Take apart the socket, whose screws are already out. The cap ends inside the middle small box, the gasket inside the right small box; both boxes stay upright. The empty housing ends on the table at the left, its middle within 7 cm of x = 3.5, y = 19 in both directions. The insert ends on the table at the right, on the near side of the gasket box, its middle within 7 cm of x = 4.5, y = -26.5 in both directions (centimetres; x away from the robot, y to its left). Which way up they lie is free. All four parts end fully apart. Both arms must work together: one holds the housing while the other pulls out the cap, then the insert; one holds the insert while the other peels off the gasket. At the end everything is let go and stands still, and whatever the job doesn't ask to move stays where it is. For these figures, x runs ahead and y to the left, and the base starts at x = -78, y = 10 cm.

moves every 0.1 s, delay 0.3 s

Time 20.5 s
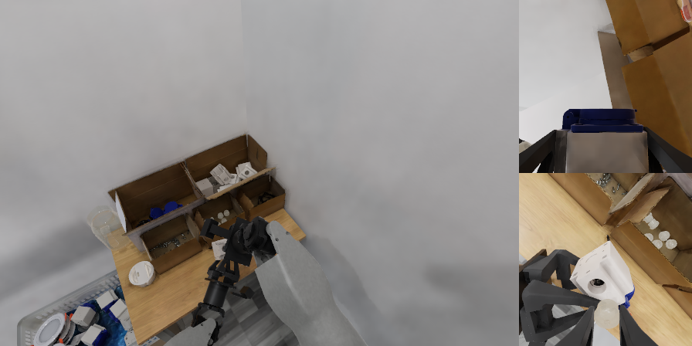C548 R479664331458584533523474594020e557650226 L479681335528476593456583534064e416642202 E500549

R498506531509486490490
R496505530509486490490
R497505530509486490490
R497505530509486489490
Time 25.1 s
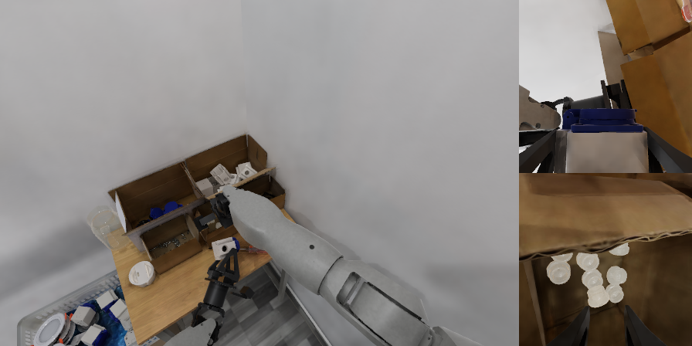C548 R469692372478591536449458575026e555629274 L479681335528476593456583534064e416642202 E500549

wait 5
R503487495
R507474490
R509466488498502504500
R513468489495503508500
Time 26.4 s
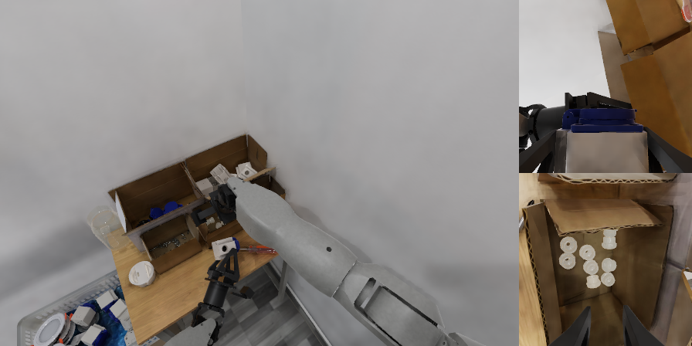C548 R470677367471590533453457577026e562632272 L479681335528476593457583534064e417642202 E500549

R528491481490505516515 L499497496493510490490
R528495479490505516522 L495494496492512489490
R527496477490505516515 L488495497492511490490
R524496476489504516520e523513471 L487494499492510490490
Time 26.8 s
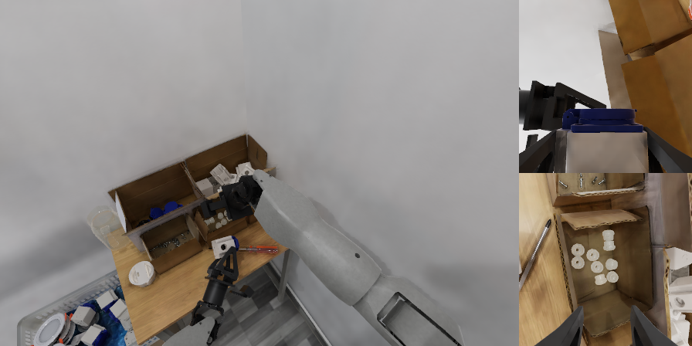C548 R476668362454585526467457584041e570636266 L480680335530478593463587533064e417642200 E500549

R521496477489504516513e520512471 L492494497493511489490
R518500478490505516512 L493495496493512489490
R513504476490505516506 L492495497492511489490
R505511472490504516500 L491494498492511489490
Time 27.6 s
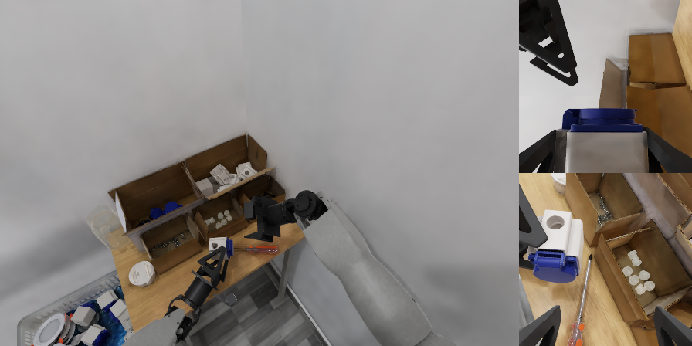C548 R490665346421560513496473596075e581647242 L476677332554485583503599516064e403635201 E500549

R497510472490504517500 L491492500493511489490
R487513479490504515500 L494495501496507494490
R478513486492504512500 L496497503
R477509492494502508500 L498499503
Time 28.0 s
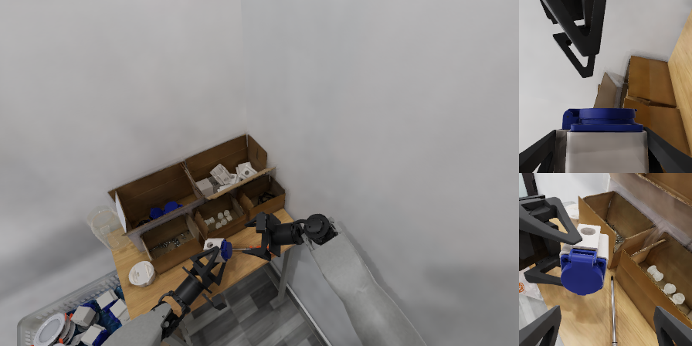C548 R489669334408538512508488599075e576651228 L474674330566485574523597500064e398631203 E500549

R480503497497501505500 L499499502
R484502502499501503500 L499499502
R487502503
R489502502499500502500
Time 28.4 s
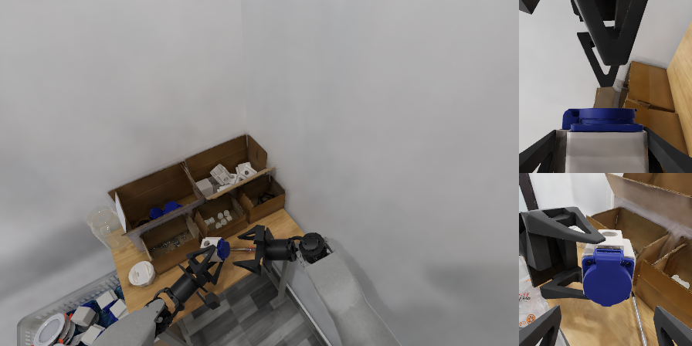C548 R483673330405528512512497599075e571652221 L472674330567485573523597498064e396630204 E500549

R490501502
R491501502
R492500502499501501500
R491501502e501499505
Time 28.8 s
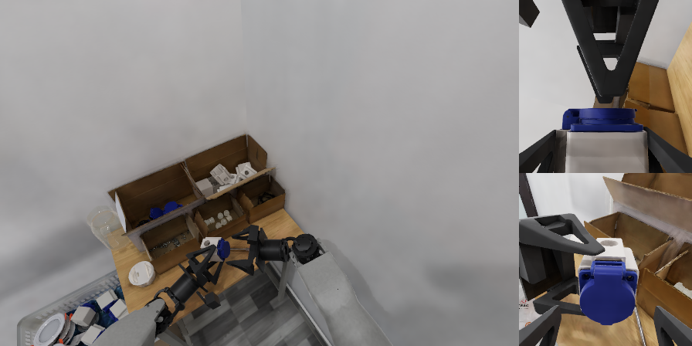C548 R478674331404526513513498599075e567652222 L472674330567485573524597498064e396630204 E500549

R492502501e503499505
R496501500
R503501502
R503501502
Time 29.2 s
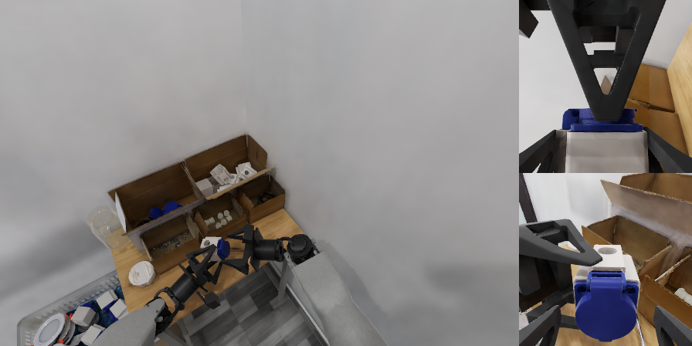C548 R473674331404525513513499599075e566652223 L472674331567485573524597498064e396630204 E500549

R502501502
R502501502
R502501501
hold
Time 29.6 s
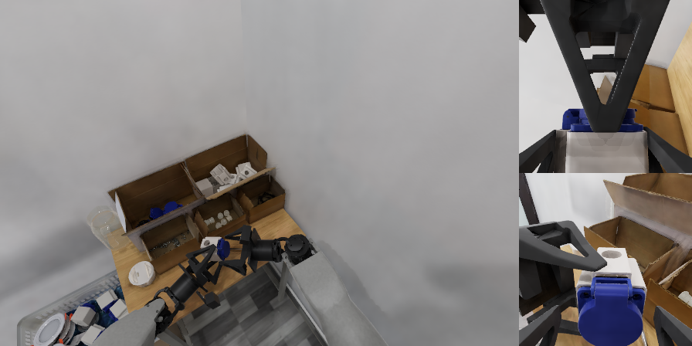C548 R474674331404525513513499599075e566652224 L472674331567485573524597498064e396630204 E500549

hold
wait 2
R500500500500500501461
R500500500500500501461
R500500500500500500475
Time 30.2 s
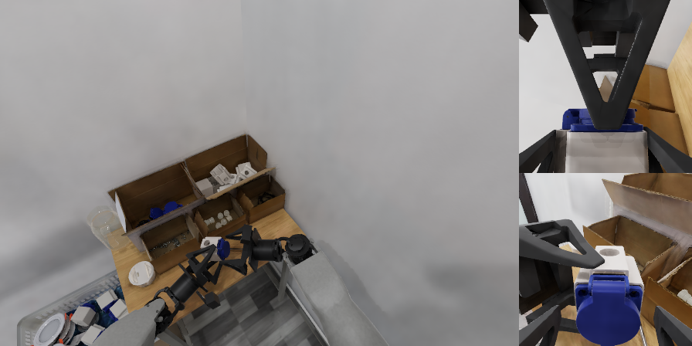C548 R474674331404525513513499599075e566652224 L472674331567485573524597498064e396630204 E500549

R499500500500500500489
R499500500500500500489
R499500500500500500489
hold
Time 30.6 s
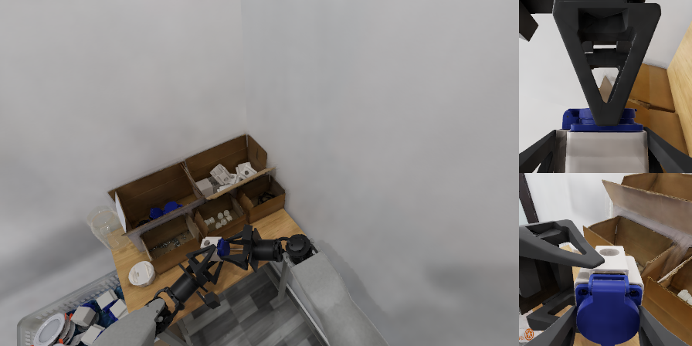C548 R474674331404525513513500599048e566652224 L472674331567485573524597498064e396630204 E500549

hold
hold
hold
R500500500500500500515
R500500500500500500515
R500500500500500500512
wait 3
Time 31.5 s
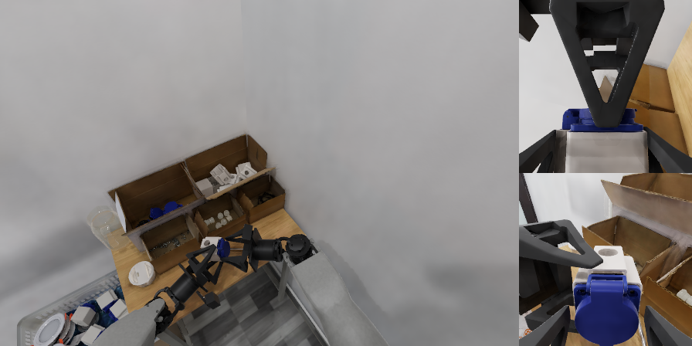C548 R474674332404525513514499599061e566652224 L472674331567485573524597498064e396630204 E500549

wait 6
R499500500
hold
R499500501
R498500501
R498500500
R498499500e504500503
R498499500e504500503
R500499501
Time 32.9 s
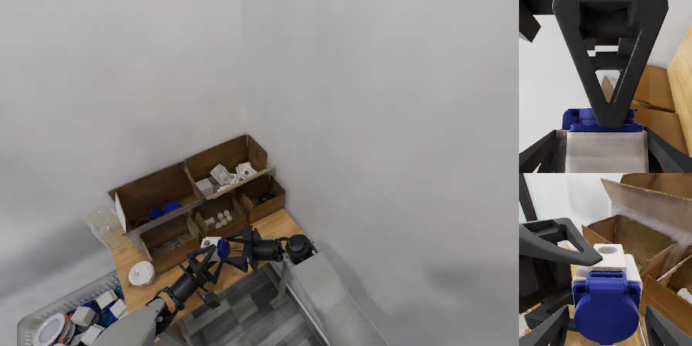C548 R474675332404525513514500599061e566651224 L472674331567485573524597498064e396630204 E500549

R502500502
hold
hold
hold
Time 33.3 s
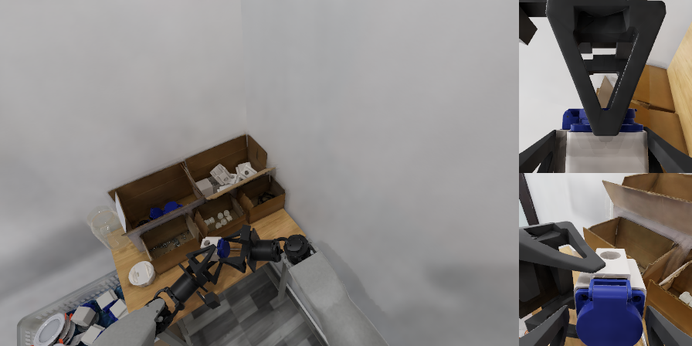C548 R473674332404524513514499599061e567651224 L472674331567485573524597498064e396630204 E500549

hold
hold
hold
R500500500500500500475
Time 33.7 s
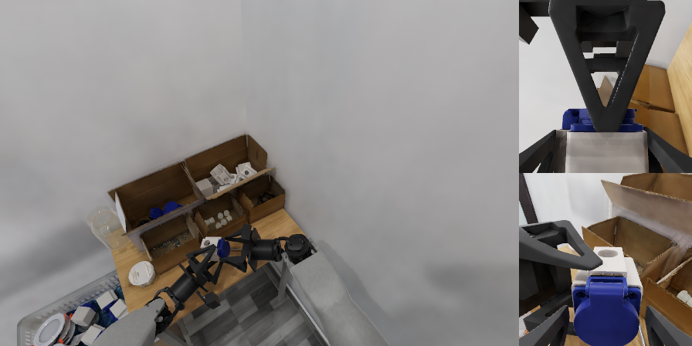C548 R474674332404525513514499599061e567651225 L472674331567485573524597498064e396630204 E500549

R500500500500500500475
R500500500500500500487
R500500500500500500488
R500500500500500500488
R500500500500500500488
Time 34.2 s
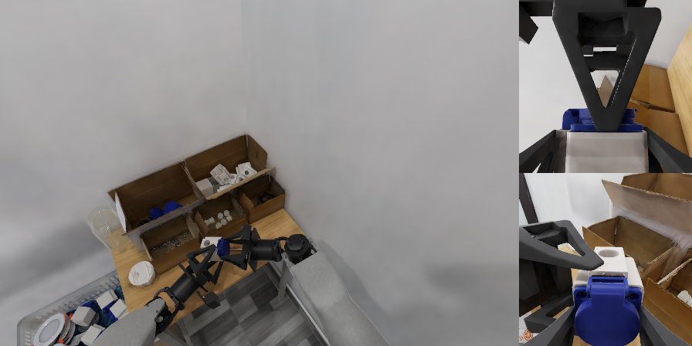C548 R474674332404525513513499599049e567651225 L472674331567485573524597498064e396630204 E500549

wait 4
R504499500
R507498499
R512497498
R516497499
R514499500
R514499500 L496501501
R514498501 L494501503
R515498501 L494501503
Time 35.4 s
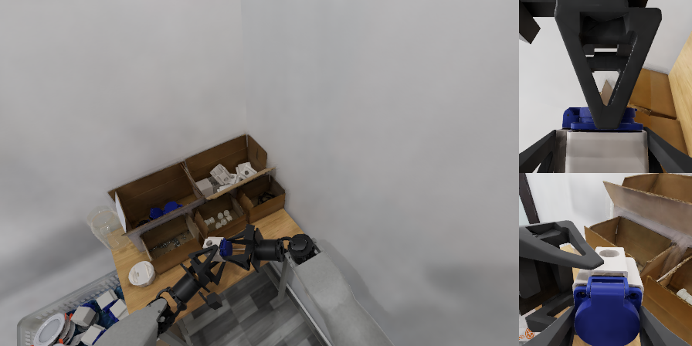C548 R476674331404525512513499599049e569652224 L474673330568484572525597498064e397630204 E500549

R512498500 L498501500
R504498497 L504500497
R503498497 L504499498
R505497497 L503500499
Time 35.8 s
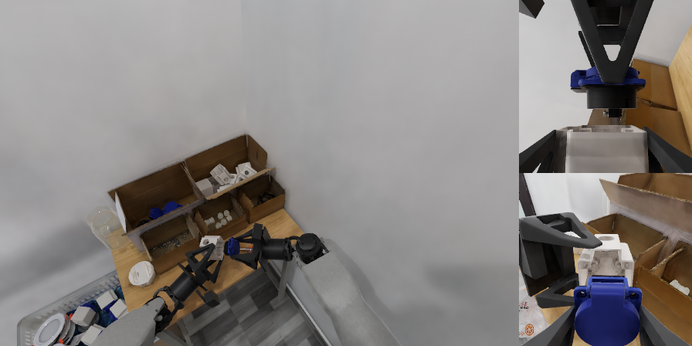C548 R482673332404525514514499599049e572652223 L471674331566485573523597499064e396630204 E500549

R505497497 L502501499
R504498498
R502499499
R500499498
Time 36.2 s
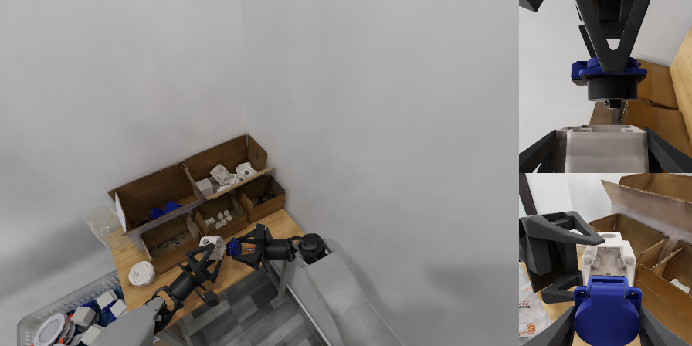C548 R483672331404525513514499599049e573652222 L471673331567485573524597499064e396630204 E500549

hold
R500499498
hold
L487504498495500501490
L473508496490501503490
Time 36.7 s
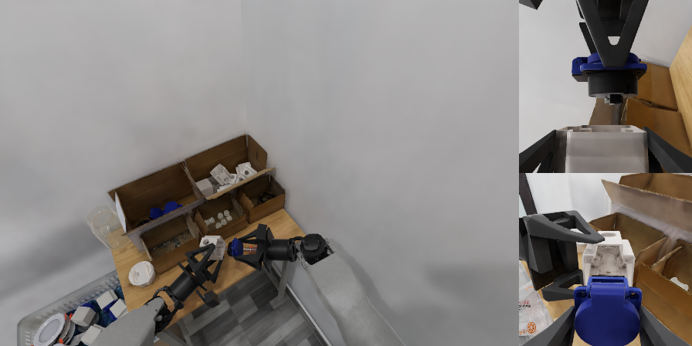C548 R484672331404525513514499599049e574652222 L471673331567485573524597499064e396630204 E500549

R494499499500497508490 L473508491485502505490
R489498498501494516490 L475506490482501506490
R486502499500494519490 L483502487482502505490
R484500500500494518490 L485503486482503505490
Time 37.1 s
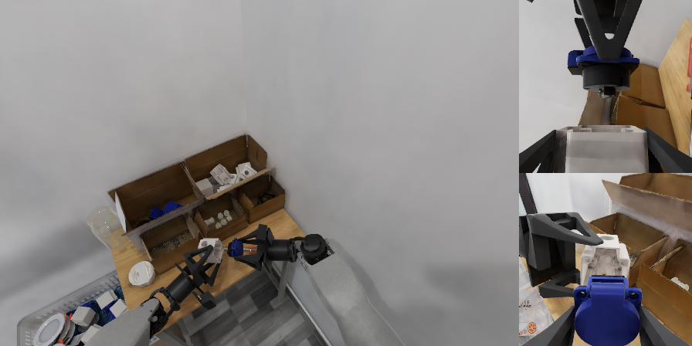C548 R484672330403523512512499599049e573652222 L468676330568493573522597488064e393627203 E500549

R484497501501494518490 L485505487481502505490
R485497502501494519490 L484504487482502505490
R485497503501494519490 L482502488482502505490
R484498502501494518490e481492530 L482503489482502506490
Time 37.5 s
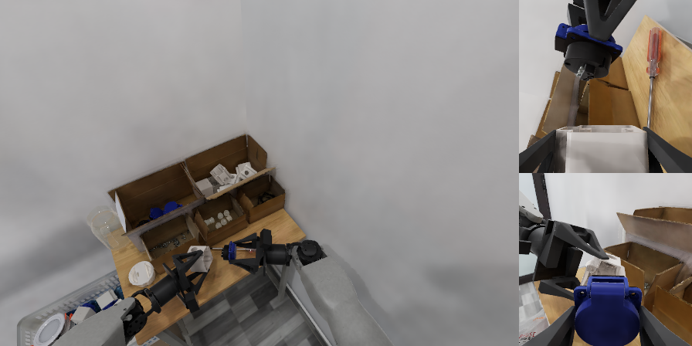C548 R479673328400498503503501600049e567651226 L461679325570518569515591461064e382616202 E500549

R488498502500496511490e495494522 L483503489482502506490
R495499503 L484503489482502505490
R501498504 L484502490482502505490
R503501503 L484501491482502505490
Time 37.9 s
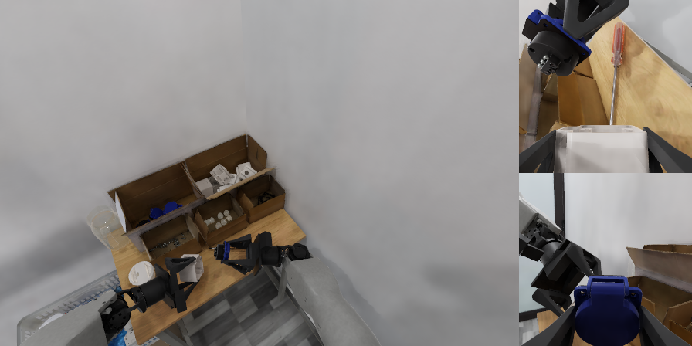C548 R474671328404472494494500600049e559649234 L455681320570541559507578437064e374606203 E500549

R501501502e510500504 L484500492482502505490
Re511500505 L484501492483502506490
R502501502 L483501493483501506490
R502500502 L485502491482501505490
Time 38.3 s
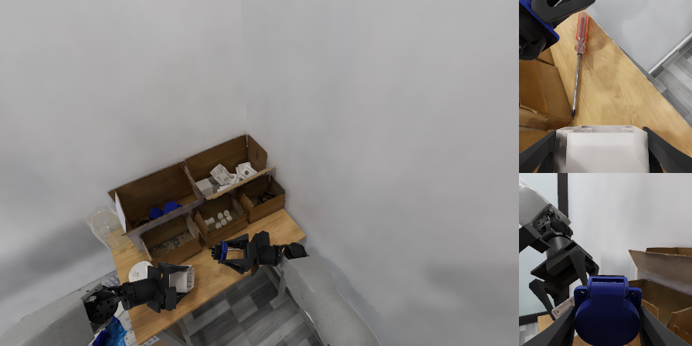C548 R473671328405470493493500600049e560649237 L450684314568560542500557418064e369598206 E500549

L484501492482502505490
R498500498 L484501494482502505490
R499501498 L483502494483501505490
Re509500503 L484503495483501505490
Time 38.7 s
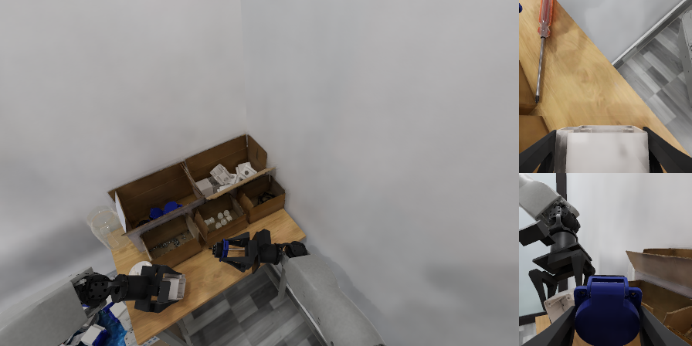C548 R474671329405470494494499600049e562648238 L444685308564574521493533406064e367595210 E500549

Re510500503 L488512496487501504490
R502500501 L494516501493500502490
R501499502 L498517500495499501490
L498513498496500501490
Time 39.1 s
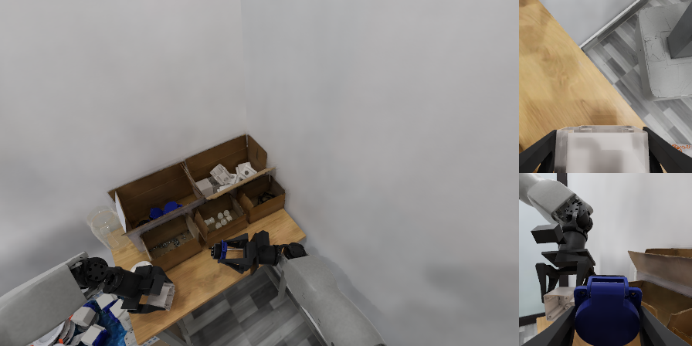C548 R473671328405470493493499600049e563648238 L437688304558581499489507401064e367595214 E500549

L498510502e507511500
L499509502
L500508502
L501508499
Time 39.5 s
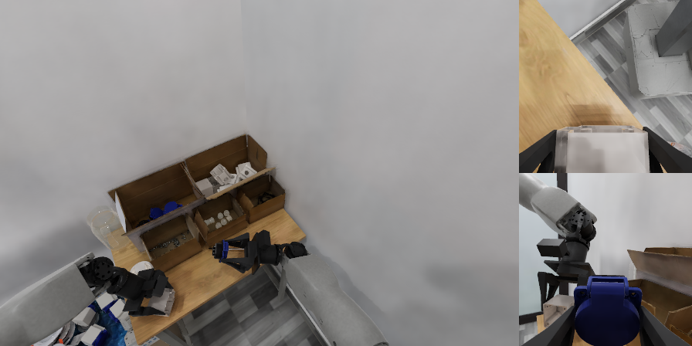C548 R474671328405471493493499600049e564648238 L436695302557582493488499401064e370601216 E500549

Re507500502 L500509499
Re508500502 L499505501
R502501501 L499505501
R502500501 L499506500
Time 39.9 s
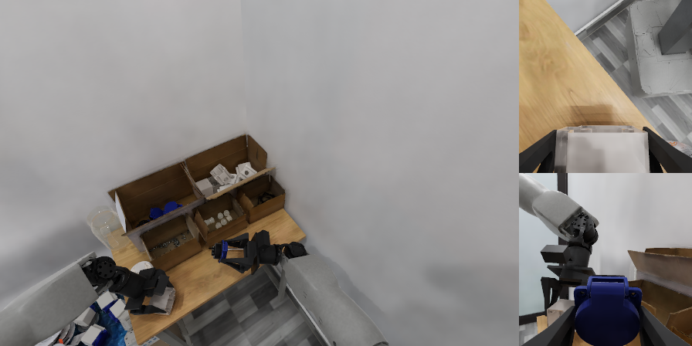C548 R473671328405470493493499600049e564648239 L436697304557582494489500401064e372603216 E500549

L499504501500500500514
L500501501500500500513
L500501501500500500512
hold
